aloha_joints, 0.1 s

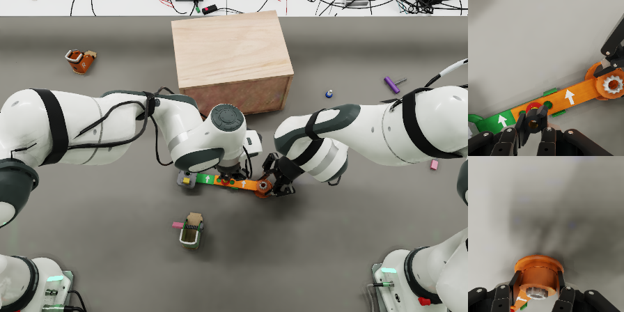R joints 42 16 7 -143 81 154 43, 272 -129 21, -18 50 -85, -94 -34 0, 47. L joints -47 27 -15 -114 11 140 -37, 294 -8 67, 0 0 -100, -52 -85 -1, 23. Camera -60 -3 1028, 40 -3 -92, -3 -100 2
[-0.814, 0.476, -0.253, -1.991, 0.189, 2.447, -0.645, 0.26, 0.725, 0.285, 0.123, -2.494, 1.415, 2.690, 0.748, 0.53]

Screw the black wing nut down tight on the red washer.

[-0.813, 0.466, -0.255, -2.005, 0.187, 2.447, -0.644, 0.00, 0.725, 0.283, 0.124, -2.495, 1.414, 2.690, 0.749, 0.08]
